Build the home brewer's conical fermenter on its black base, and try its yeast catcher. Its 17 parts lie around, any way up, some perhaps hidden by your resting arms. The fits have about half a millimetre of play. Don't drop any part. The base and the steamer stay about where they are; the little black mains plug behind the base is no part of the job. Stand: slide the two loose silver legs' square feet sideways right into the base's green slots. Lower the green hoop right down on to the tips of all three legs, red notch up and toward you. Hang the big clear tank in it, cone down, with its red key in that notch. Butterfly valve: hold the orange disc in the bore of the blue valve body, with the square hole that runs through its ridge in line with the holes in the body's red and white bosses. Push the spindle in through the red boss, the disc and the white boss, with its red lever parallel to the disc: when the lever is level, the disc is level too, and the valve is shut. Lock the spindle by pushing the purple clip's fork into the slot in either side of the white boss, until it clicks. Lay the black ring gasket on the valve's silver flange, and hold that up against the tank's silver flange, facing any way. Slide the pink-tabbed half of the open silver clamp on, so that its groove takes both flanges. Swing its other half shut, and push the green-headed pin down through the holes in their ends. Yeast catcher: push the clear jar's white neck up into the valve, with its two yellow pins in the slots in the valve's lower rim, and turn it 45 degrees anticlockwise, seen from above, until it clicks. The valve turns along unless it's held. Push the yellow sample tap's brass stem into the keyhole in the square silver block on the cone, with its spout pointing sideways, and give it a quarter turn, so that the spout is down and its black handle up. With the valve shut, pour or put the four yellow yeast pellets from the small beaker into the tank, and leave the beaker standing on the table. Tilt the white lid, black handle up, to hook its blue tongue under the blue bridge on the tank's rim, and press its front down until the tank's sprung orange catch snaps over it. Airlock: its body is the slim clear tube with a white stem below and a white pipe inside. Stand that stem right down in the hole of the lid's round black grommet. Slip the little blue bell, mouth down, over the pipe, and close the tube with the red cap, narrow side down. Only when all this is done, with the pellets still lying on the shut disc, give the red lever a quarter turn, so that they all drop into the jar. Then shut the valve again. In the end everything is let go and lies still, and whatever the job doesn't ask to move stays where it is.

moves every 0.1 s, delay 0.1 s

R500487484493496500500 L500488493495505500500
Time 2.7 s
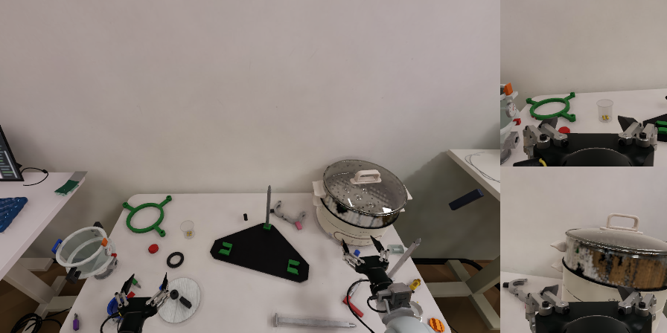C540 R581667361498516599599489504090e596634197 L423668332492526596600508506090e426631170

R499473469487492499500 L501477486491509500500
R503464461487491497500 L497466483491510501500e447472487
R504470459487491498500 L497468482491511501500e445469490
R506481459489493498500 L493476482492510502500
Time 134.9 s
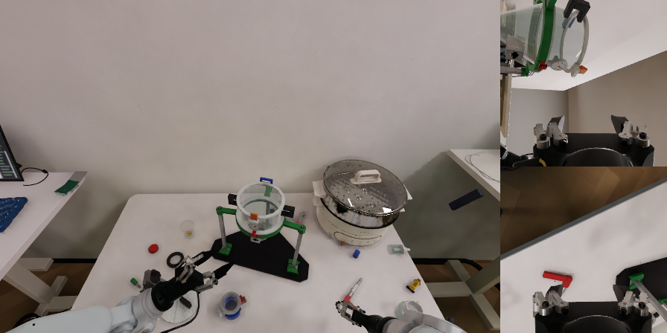C540 R565683311492585551413469538076e634580219 L482631323584452527450413498071e369605260

R534499503495509500500
R534499502494509500500
R537500500492511501500
R534498503495509500500
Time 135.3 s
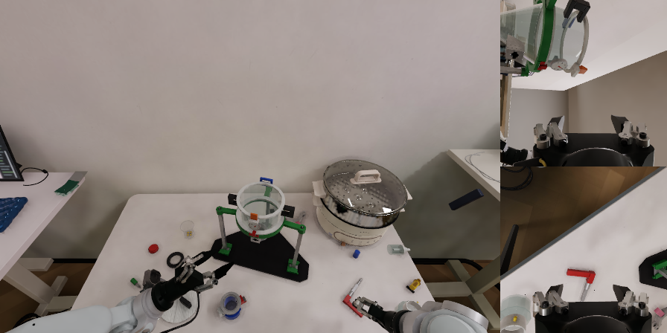C540 R578684310496590543421471554076e635568223 L482631323584452527450413498071e369605260

R535498503495510500500
R537499501493512501500
R532497504495509500500
R532497504495509500500e497480508
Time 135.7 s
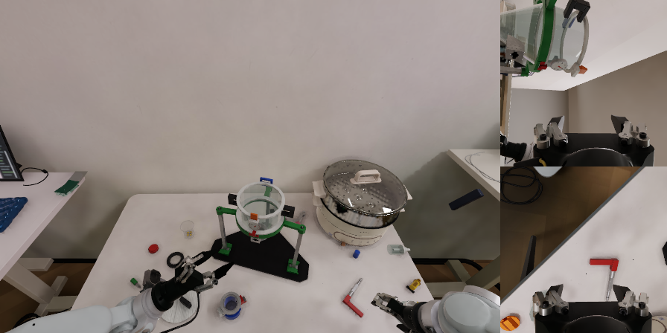C540 R590684309500594535430475567076e634557228 L482631323584452527450413498071e369605260

R535499502493511501500
R529499504496508500500
R523499504497506500500
R522499501496507501500
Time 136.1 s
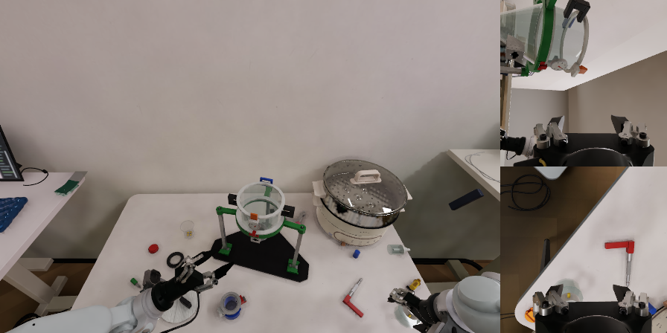C540 R600684308502596527439479576076e634553229 L482631323584452527450413498071e369605260

R528499503495509501500
R529499503495509501500
R528500504496509501500
R527502504496510501500
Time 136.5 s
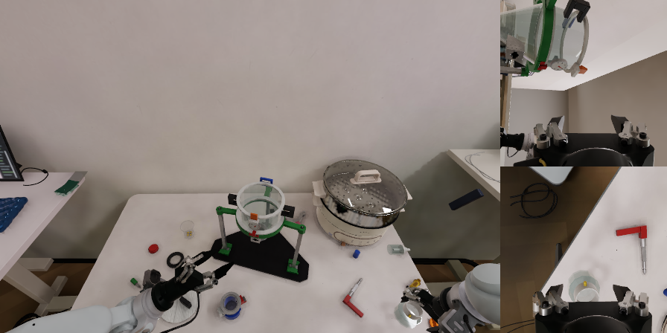C540 R610684308503598519449485585076e634553229 L482631323584452527450413498071e369605260

R526503503495510502500
R526504502495509502500
R530509502494511502500
R530512501494512503500
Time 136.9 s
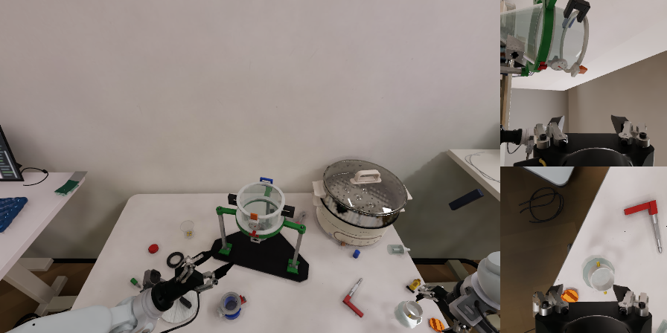C540 R622686307505599509460494591076e634563226 L482631323584452527450413498071e369605260

R521513503497511504500e497568478
R514512506499509504500
R511510508499507503500
R511510505499505502500
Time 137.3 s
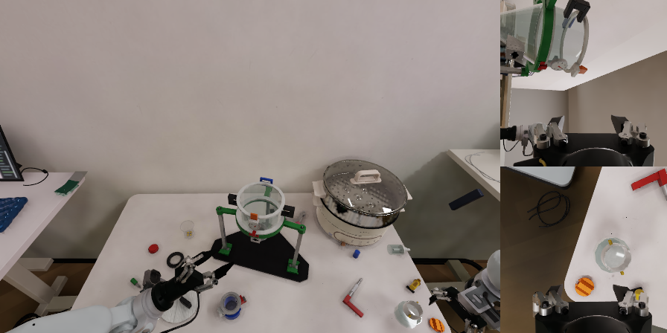C540 R630691306502600503472498596076e634583220 L482631323584452527450413498071e369605260

R507507506499504502500
R507505503499503501500
R505505504500503501500e499503506
R506505502499503501500e500500506
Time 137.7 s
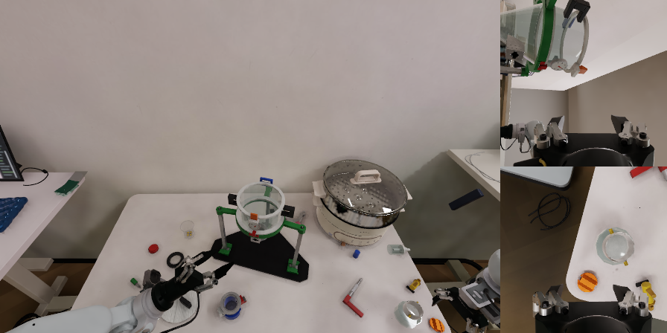C540 R632694307500600501476499597076e632589221 L482631323584452527450413498071e369605260

R508503502
R508502504500502500500
R505503503
R502502502
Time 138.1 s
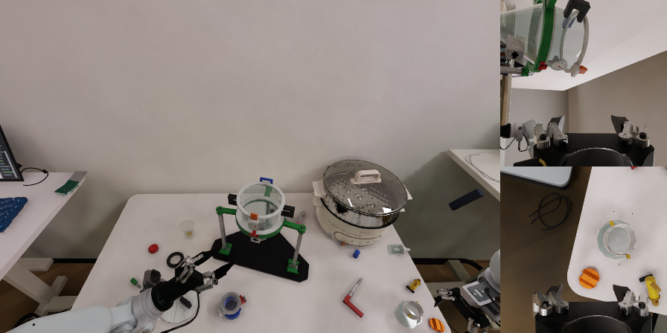C540 R635696307500600500479500598076e632589222 L482631323584452527450413498071e369605260

hold
hold
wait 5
R499508501499500500483
R499515502499500500483
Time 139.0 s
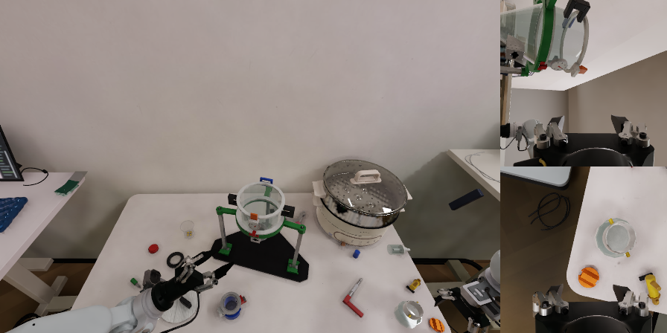C540 R636696307501600499479501598073e632592223 L482631323584452527450413498071e369605260

R496518502499500500487
R497514502
R497510501e500501505
R499508500e501497504
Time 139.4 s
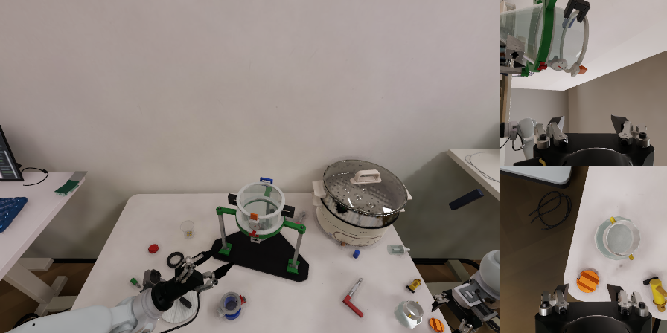C540 R634703308500600499478501598060e630596224 L482631323584452527450413498071e369605260

R502507499
R503506501
R500508500
R499507500
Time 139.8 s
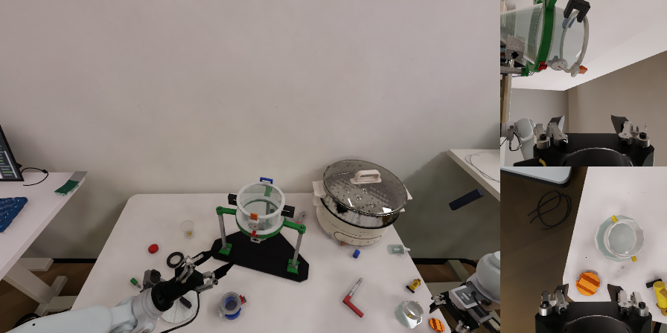C540 R635705308501600499479502598060e630596225 L482631323584452527450413498071e369605260

R500504500
Re501496502
Re502495502
R502498499
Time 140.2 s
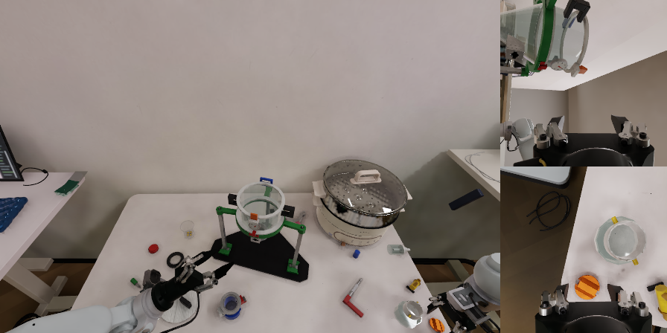C540 R634707308500600498478502598060e630597226 L482631323584452527450413498071e369605260

R502498500
hold
hold
hold
R500500499500499500460
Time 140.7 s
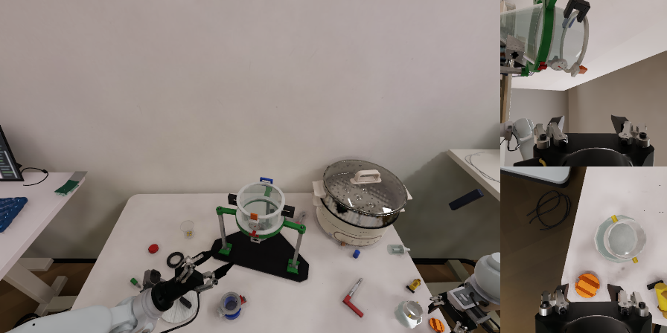C540 R635706308501600499479501598060e630596226 L482631323584452527450413498071e369605260

R500500499500499500460
R500500499500500500460
R500500500500500500463
R500500501500500500463
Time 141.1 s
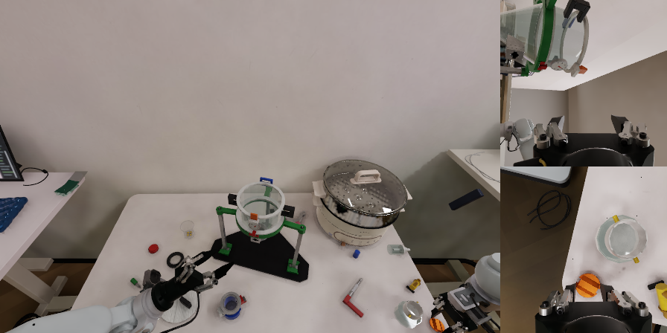C540 R635706308501600499478502598037e630596226 L482631323584452527450413498071e369605260

R500500501500500500463
hold
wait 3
R500485500 L506500502501500505460
R499470500 L513501504502501509460
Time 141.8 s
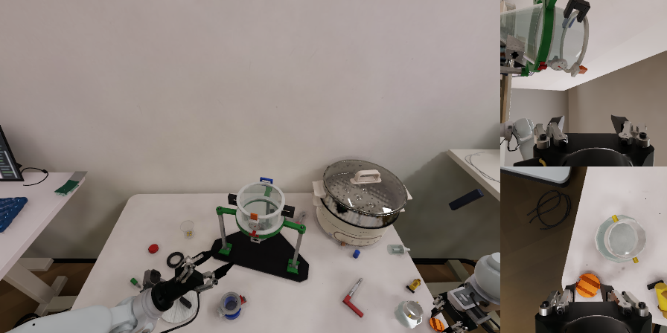C540 R634705308500600498478502598037e631594225 L483632323585454526453412498062e369604261

R502471501 L510498504503501507463
R496473502501499500490 L509497503502501506482
R487472502501499501490 L510500503502501508493
R485468504501499501490 L511498504502500508500
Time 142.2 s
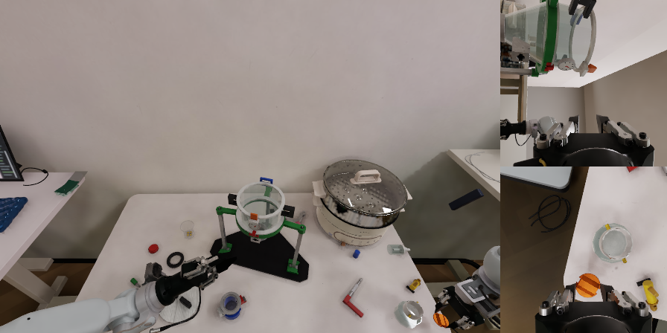C540 R631693309499600500478500598037e633587225 L488633324590464524463407497025e368601261

R480471505501498502490 L512498504502500508500
R474475506502498502490e503480501 L512498504502501508500
R472477507502498502490e503482502 L511498504503501508500
R474479508502498502490 L513498505503501510500
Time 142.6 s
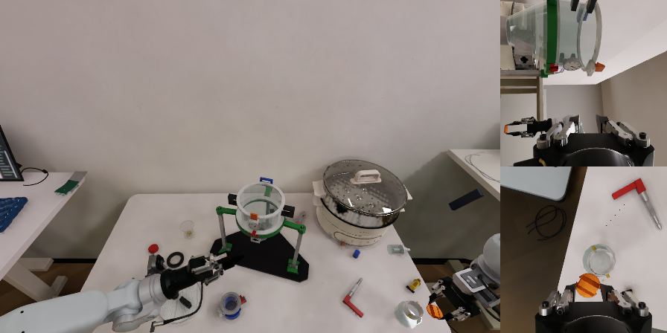C540 R622684311496600501476498597037e634581224 L493633326594474522475403494025e367598262

R474482509503499502490 L516499505503501512500
R473485508503499502490 L518496506503501512500
R473484508502498502490 L518496506503501511500
R470483509502498503490 L516496505503501510500
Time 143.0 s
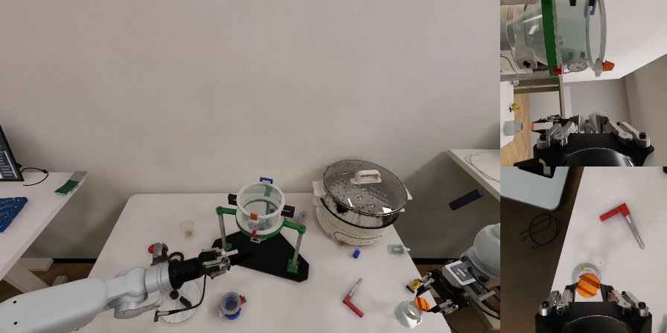C540 R612678313493600503475495597037e634580225 L500634328597490520492401491025e366594264

R464484511503498504490 L513497504503501509500
R465485510503498504490 L512497503503501508500
R465485510503498504490e499504505 L511498504502501507500
R465484510503498504490e499504507 L512497504502501507500
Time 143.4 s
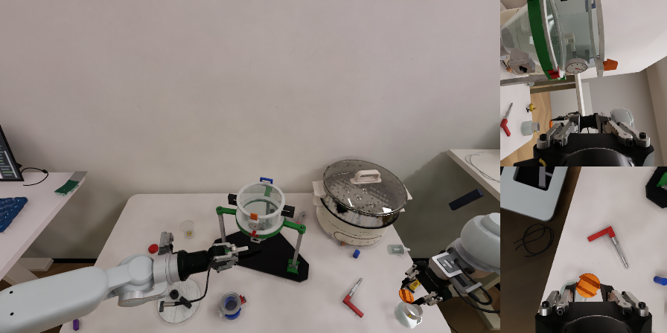C540 R599672317488599506473491596037e634583227 L504635329598502519504401488025e366592266

R465483510503498503490 L513498504502501508500
R477488507502499502490 L508496502502501504500e501502501
R475489507502499503490 L508496502502501504500e502502501
R471487508503499503490 L509502502501500507500
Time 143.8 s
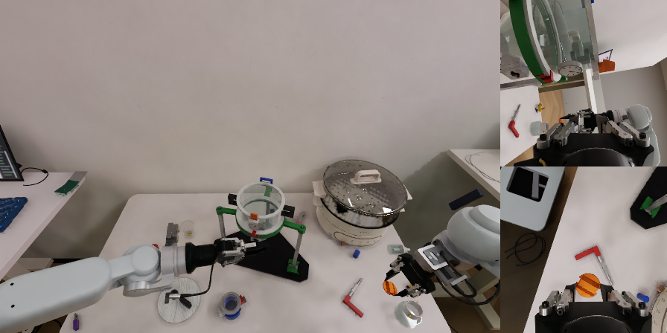C540 R589667320485599508472488595037e633585230 L508635331598510518513402485025e367591268

R464483510503498504490e498506511 L513498502502501508500
R477488506502498502490e500498509 L509496502502501504500
R478487507502498502490 L508496503501501504500
R472485508503499503490 L509501503501501507500
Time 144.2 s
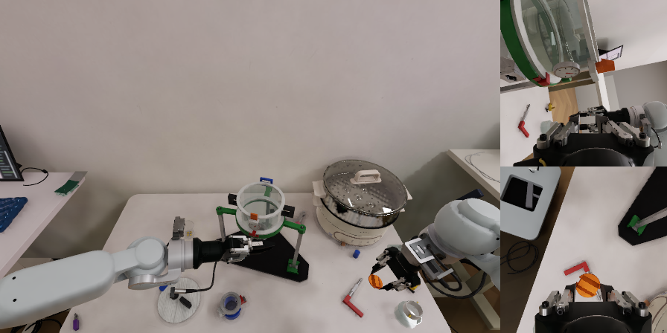C540 R579663322481598511471484594037e632588233 L511636332597519517522404484025e369591271

R464482510503498504490 L513498503502501508500
R476488506502498502490 L509497501502501505500
R476487508502499502490e499497512 L508496502502501504500
R472486507502499503490e499495515 L509500503502500507500
